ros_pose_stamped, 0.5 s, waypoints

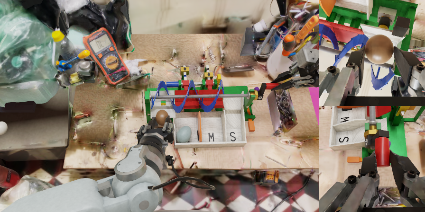R 502 -270 164, -1 64 -77, 100 3 1, 18. L 416 45 123, 77 -16 -61, 0 97 -26, 37. Camera 103 46 844, 44 1 -90, 1 -100 -1
right_pose: {position: {x: 0.5021, y: -0.2705, z: 0.1639}, orientation: {x: -0.655, y: -0.674, z: -0.241, w: 0.242}}
right_gripper: {position: 0.0176}
left_pose: {position: {x: 0.4163, y: 0.0451, z: 0.1233}, orientation: {x: -0.055, y: 0.897, z: -0.116, w: 0.424}}
left_gripper: {position: 0.0374}

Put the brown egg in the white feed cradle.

right_gripper: {position: 0.0000}
left_pose: {position: {x: 0.4194, y: 0.0429, z: 0.1183}, orientation: {x: -0.056, y: 0.897, z: -0.115, w: 0.423}}
left_gripper: {position: 0.0000}
